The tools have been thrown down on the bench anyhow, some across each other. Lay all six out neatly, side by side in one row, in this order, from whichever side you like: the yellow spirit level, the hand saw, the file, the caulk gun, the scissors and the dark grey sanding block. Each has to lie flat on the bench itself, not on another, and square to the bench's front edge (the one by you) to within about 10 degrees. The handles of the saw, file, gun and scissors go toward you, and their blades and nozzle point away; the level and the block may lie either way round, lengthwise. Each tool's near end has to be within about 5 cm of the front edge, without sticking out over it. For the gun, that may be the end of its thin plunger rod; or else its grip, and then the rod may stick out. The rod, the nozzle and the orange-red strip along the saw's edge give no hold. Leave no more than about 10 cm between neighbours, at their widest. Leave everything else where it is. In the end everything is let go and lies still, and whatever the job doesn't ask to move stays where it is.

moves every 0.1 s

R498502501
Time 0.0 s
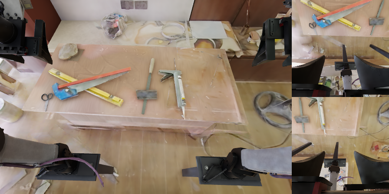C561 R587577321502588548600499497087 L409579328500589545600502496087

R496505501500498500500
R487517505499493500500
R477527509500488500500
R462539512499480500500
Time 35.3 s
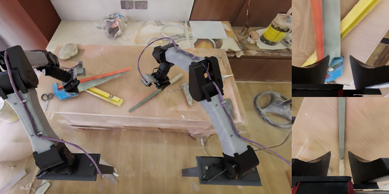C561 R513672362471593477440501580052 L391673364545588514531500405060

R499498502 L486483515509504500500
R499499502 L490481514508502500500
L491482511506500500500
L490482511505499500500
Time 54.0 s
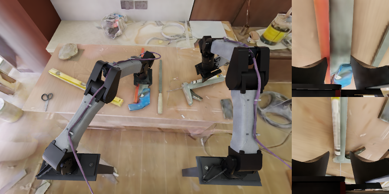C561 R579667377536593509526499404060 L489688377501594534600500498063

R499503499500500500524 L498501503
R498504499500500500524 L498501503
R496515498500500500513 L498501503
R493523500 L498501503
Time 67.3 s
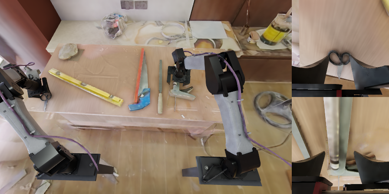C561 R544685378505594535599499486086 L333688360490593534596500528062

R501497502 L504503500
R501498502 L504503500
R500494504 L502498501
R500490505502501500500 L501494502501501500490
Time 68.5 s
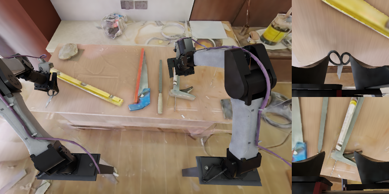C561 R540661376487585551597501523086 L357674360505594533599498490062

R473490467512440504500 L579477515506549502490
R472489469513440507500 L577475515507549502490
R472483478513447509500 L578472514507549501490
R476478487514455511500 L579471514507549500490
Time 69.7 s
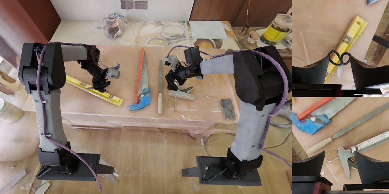C561 R529660364444575535555503583086 L436670361534594492499492400062

R497490502503498502500 L578500515506545495490
R498497500 L575505515506544495490
L561511515506536495490
L548516514506528495490
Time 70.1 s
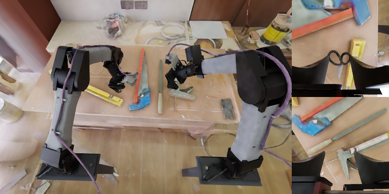C561 R529658364442573536554502584086 L458676363530593479458493410062

L528518512505518495490
L516519510504511496490
L510513511504506496490
L510508512505504496490
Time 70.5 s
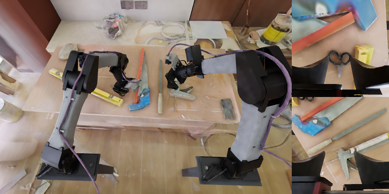C561 R529658364442573536554502584086 L461686362528592474449492414062

L510502513505504496490
L510499512505503496490
L509498511504503496490
L509498511504503497490
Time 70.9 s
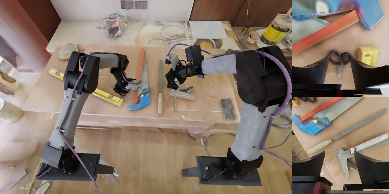C561 R529658364442573536554502584086 L462687363529593476449494414062

L508498509503503497490
L508498508503502497490
L508498507503502497490
L508498507503502497490
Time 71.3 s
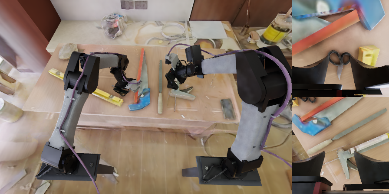C561 R529658364442573536554502584086 L462688363529593477449495414062

L508498507503502497490
L507497505502502497490
L507498504502502498490
L506498504501502498490
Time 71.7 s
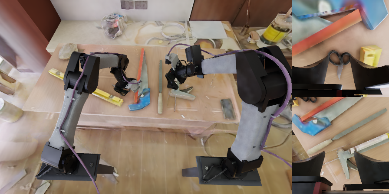C561 R529658364442573536554502584086 L462688364529593477448496415062

L506498503
L504497502
L502497500
L502497501
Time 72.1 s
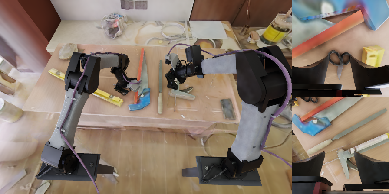C561 R529658364442573536554502584086 L463688365530593478447497415062

L501497501
L501498500
hold
hold
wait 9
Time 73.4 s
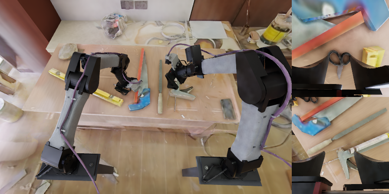C561 R529658364442573536554502584086 L464688365531592478446498416062

L499499501501500500527
L499499501501500500527
L499499500500500500523
hold
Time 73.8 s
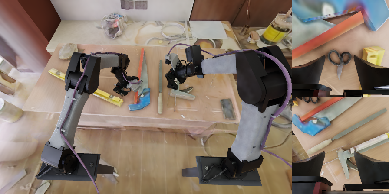C561 R529658364442573536554502584086 L464688365531592478446498416087

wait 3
L500496502501500500500
L500493503
L500480507503498499500
L500466510504496498500
L492452512504487498500
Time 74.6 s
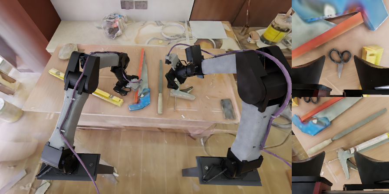C561 R529658364442573536554502584086 L464684366531593479447499415087

L484443511503478497500
R498501500 L472453509501463496500
R495501500 L460467508499451494500
R482501501 L452483505496443493500
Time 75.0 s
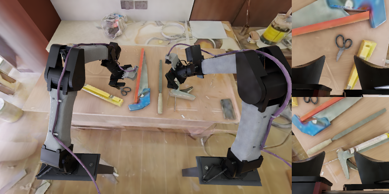C561 R529658364442573536554501584086 L456670371539592498479507403087

R470501502 L451491500493439492500
R447501503 L453494498493438491500
R432500508 L454494497494437491500
R424501510 L453493497495436491500
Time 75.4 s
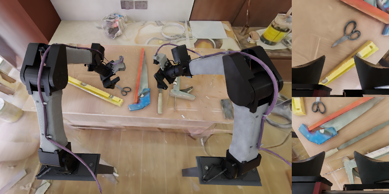C561 R511657364441573535552501586086 L442670372541589522539505408087

R422503510499503500500 L451494497495435492500
R423511510499504499500 L449495497496434493500
R424519509499505499500 L448496498497434494500
R427534508498505499500 L447496499499433496500
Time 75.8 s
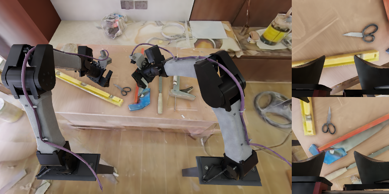C561 R484660367440572536551500586086 L428670373525587543585501448087

R430545507498505498500 L446496501500433497500
R442549506498505498500 L444495503502433498500
R453547505499504498500 L441494505504432499500
R472532505499504499500 L440495505506432501500
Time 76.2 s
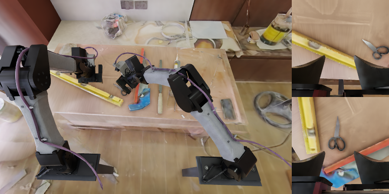C561 R464675367441573534552501585086 L414670373497587549600499508087

R484518506500503500500 L439496505506431503500
R493507506 L439501507507432505500
R495502505 L439505510507433506500
R497504503 L445513507506441506500
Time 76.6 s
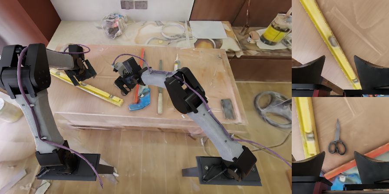C561 R462676368442573536553502585086 L400670375465585539577501564087

R498506501 L451516504506449506500
R498506501 L462510504506463506500
R498506502 L471506504505474506500
R498506500 L479503503503484505500
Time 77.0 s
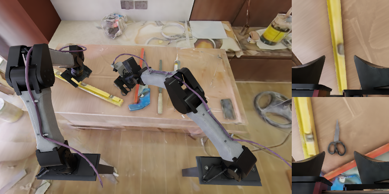C561 R462677369442573536554501584086 L392673376452583528551501586087

R499505499 L483503502502490505500
R499503499 L485504500501493504500
R498500499 L486505499500494504500
R498499499 L486505499500495504500
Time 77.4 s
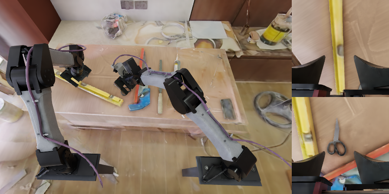C561 R462678369442573536554501584086 L392672376450582527548500588087

L487505499500495504500
L489504499500496503500
L492502500500497502500
L496500502
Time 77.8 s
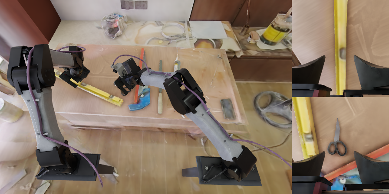C561 R461678369442573536554501584086 L389674376447581525545502589087

L499499502
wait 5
R499502499
R498504498
R496511496
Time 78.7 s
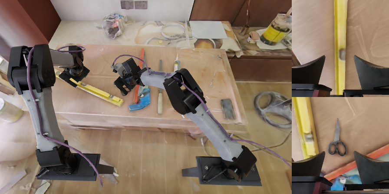C561 R461678369442573536554501584086 L388674376446581525544502590087

R495519495
R497525494
R499528495
R500520498
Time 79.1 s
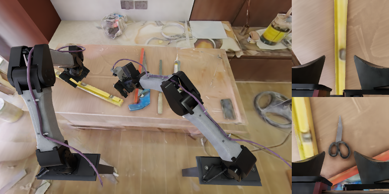C561 R460685367442574535554502584086 L388674376446581525544502590087

R500512500
R498503502
R498502502
R499502502
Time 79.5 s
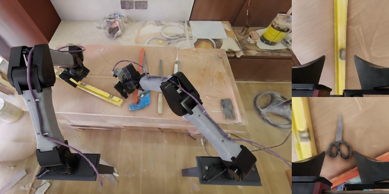C561 R460686367443574535554502584086 L388674376446581525544502590087

R499502502
R499502501
R499502501
R499502501
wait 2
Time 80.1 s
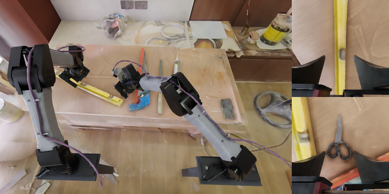C561 R460686367442573536554501584086 L388674376446581525544502590087

hold
hold
R500501499500499499460
R500501499500499499460
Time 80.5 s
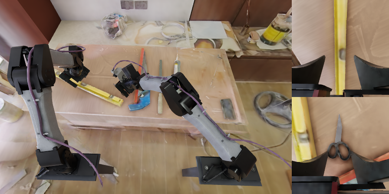C561 R460686368442573536554501584065 L388674376446581525544502590087

R501501499500499499460
R501501499500499499460
R501501499500499499460
R501501499500499499460
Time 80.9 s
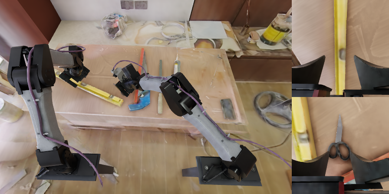C561 R460686368442573536554501584062 L388674376446581525544502590087

hold
hold
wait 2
R500496500
R499492501500500501490
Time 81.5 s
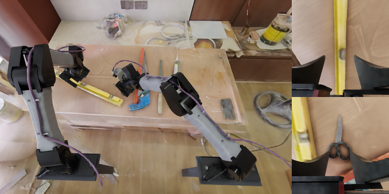C561 R460686368443574536554501584062 L388674376446581525544502590087

R497470504503501503490
R497449507505501505490
R512426503505505505490
R524403501505508506490
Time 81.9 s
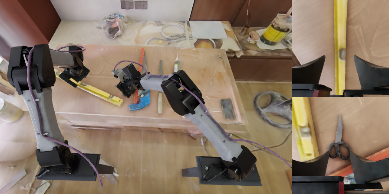C561 R463685365445576534554501584062 L388674376446581525544502590087

R541393502507513507490
R553395502508518509490
R571424500506522507490
R581454495503524505490
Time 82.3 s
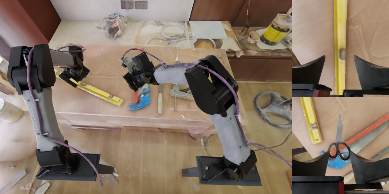C561 R477659361446572544563499578062 L388674376446581525544502590087

R585478488500524503490
R585487483499523502490
R583484482500523502490
R582479484502523503490
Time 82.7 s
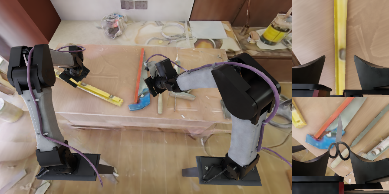C561 R508660352460576552579500561062 L388674376446581525544502590087

R581478485503523503490
R581481484503523503490
R580484483503523503490
R579485483504523503490
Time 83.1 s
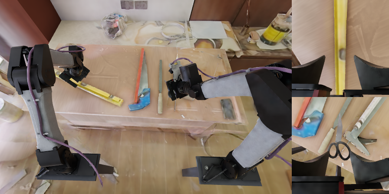C561 R535659345474577558591500542062 L388674376446581525544502590087

R578487483505522503490
R578490483505522503490
R577499482505521502490
R576508481505519502490
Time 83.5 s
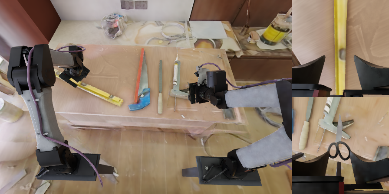C561 R563660339490575565599499516062 L388674376446581525544502590087

R572520480504517501490
R568528478503515501490
R551537479501510501490
R538544477498507502490
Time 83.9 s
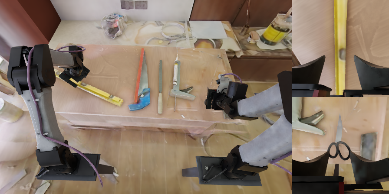C561 R586670334503573569600499496062 L388674376446581525544502590087

R518539483498502502490
R507533488
R500523492
R499517493
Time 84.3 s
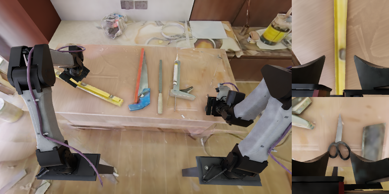C561 R589681332504574567600499495062 L388674376446581525544502590087

R500508496
R501504498
R501501500503501501490
R502500501503501501490
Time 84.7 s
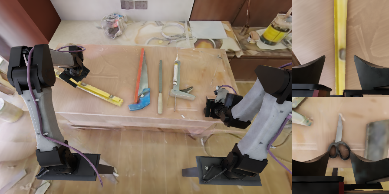C561 R588686330503575566600500496062 L388674376446581525544502590087

R502497501
R502496501
R502495501
R502496501
R502495501
R502496501
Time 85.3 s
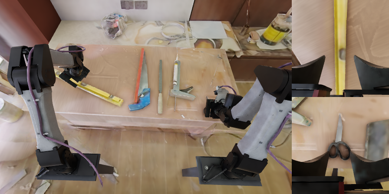C561 R588686331503575567600500496062 L388674376446581525544502590087

R501496501
R500496500
R499498498
R499498498
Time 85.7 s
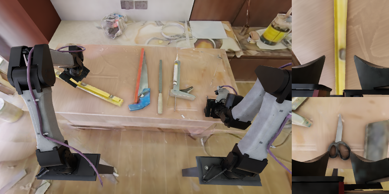C561 R589686331503574567600500496062 L388674376446581525544502590087

R500498499
R500498500
R500498501
R500498501
R500497502
R500498502
R500497502
R500498502
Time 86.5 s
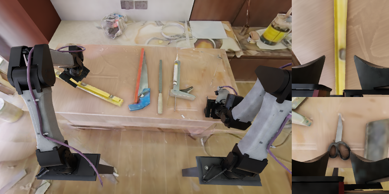C561 R589685330503574567600501495062 L388674376446581525544502590087

R500498501
hold
hold
L501505500500501500492
L502509500500501500492
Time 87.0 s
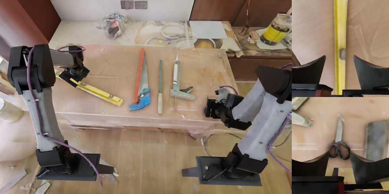C561 R589685330503574568600501495062 L388674376446581525544502590082

L503519500500501500495
L504528499
L503531497
L503530495
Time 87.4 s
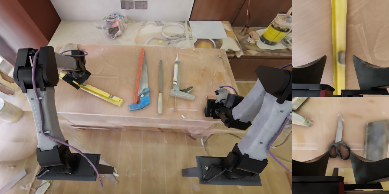C561 R589685330503574568600501495062 L388682377446581525544501590079

L503520496
L503513497
L502507498
L502505498
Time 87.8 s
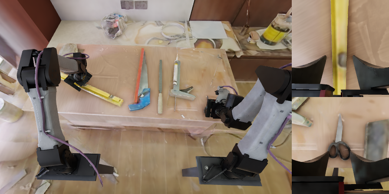C561 R589685330503574568600501495062 L388685377446581525544502590079

L502504498
L502503498
L503503498
L502503498
L502504497
L502504496
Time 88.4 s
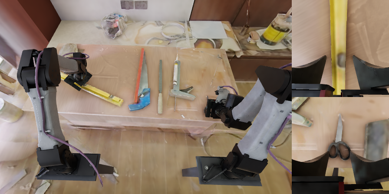C561 R589685330503574568600501495062 L388685377446580526544501590079

L502504495
L503504495
L502503496
L502501499
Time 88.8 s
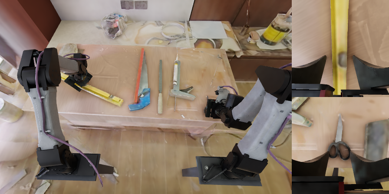C561 R589685330503574568600501495062 L389686376447581525544502590079

hold
hold
hold
R500500501500500500526 L500500500500500500460
R500500501500500500526 L500500500500500500460
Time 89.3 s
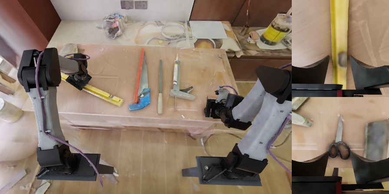C561 R589685330503574568600501495075 L389686376447581525545501589051

R500500500500500500522 L500500500500500500460
L499500499499499500460
L499500499499499500460
L499500499500500500460
